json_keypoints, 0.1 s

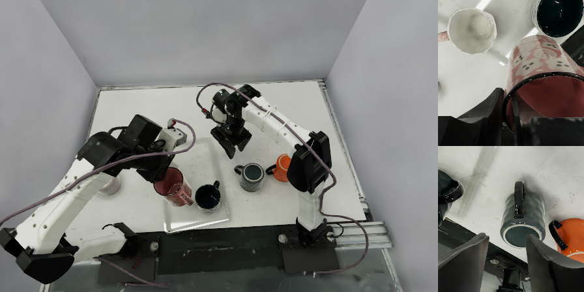R 280 -75 164, 1 16 -99, 64 -76 -11, 40. L 164 156 249, 28 -32 -90, -69 -73 5, 8. Camera -139 -7 919, 51 -2 -86, -5 -100 -1
{"right": {"points": [279.4, -93.8, 282.4, 261.1, -52.5, 167.3, 299.5, -97.9, 160.5]}, "left": {"points": [130.5, 194.6, 357.6, 154.7, 146.0, 249.7, 173.6, 166.1, 248.5]}}

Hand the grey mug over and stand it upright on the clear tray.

{"right": {"points": [277.3, -92.4, 259.1, 251.5, -69.8, 140.2, 294.7, -111.3, 138.1]}, "left": {"points": [121.3, 196.1, 354.4, 148.5, 155.7, 244.3, 161.9, 170.6, 244.0]}}
